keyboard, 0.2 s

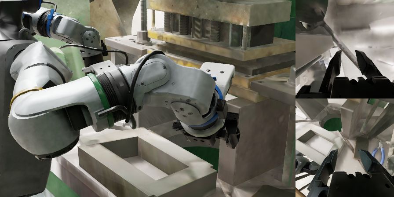R 104 278 612, 29 68 67, 91 1 -41, 55. L -103 356 987, 25 95 -16, -88 15 -46, 35. Camera 421, 0 32 95, 100 0 0

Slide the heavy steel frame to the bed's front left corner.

R> d1 f5 w2 q1 x2 L> d2 r2 s12 e1 x1
